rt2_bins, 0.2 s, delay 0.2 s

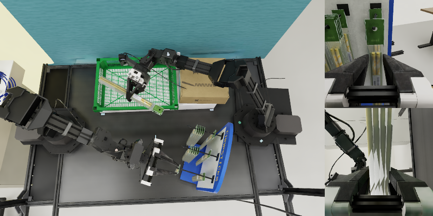R 74 119 232, -85 51 -13, 10 -8 -99, 21. L -204 -42 279, -33 -95 -1, -95 33 -1, 21. Camera -251 1 1032, 33 -1 -95, -4 -100 0

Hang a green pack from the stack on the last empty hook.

0 128 128 128 128 128 128 174 126 121 128 128 128 128 255
